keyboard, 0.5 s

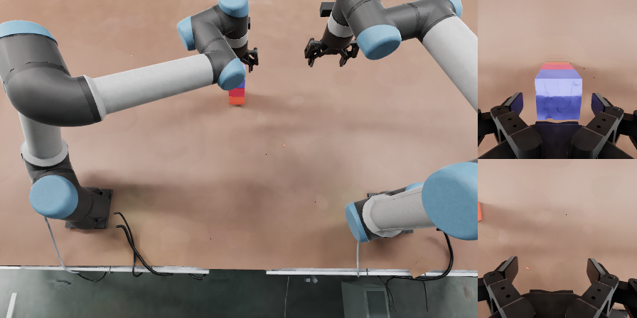R 257 773 564, 0 100 0, 100 0 0, 85. L -20 875 616, 0 100 0, 100 0 0, 85. Camera 1060, -1 95 32, 100 1 0

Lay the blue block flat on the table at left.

R> x1 L> f25
